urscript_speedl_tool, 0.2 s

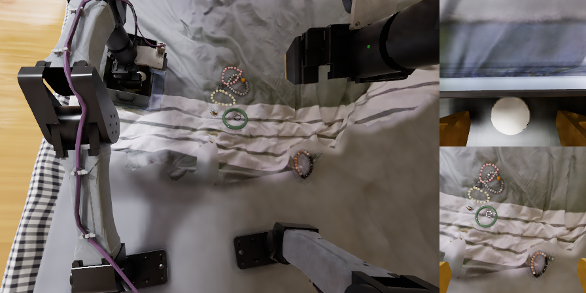R 189 275 237, -6 87 49, 99 -1 13, 93. L -189 572 420, 12 99 7, -3 7 -100, 65. Camera 591, 8 94 33, 100 -8 0

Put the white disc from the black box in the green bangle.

speedl(in_tool([0.000, 0.000, 0.000, 0.00, 0.00, 0.00]), a=5) # right
rq_move(0) # right
speedl(in_tool([0.000, 0.002, 0.002, 0.00, 0.00, 0.00]), a=5) # left
rq_move(79) # left
